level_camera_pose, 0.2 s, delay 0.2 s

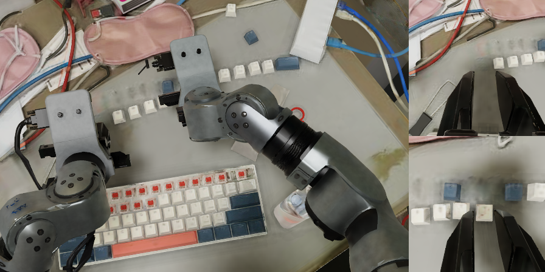R -17 687 272, -14 84 52, 98 3 21, 17. L -152 624 196, -13 70 70, 98 1 17, 20. Camera 715, 0 96 29, 100 0 0
R496672318486584552598503521017 L462656299487570570598501517020

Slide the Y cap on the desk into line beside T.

R496673318486585552598503521017
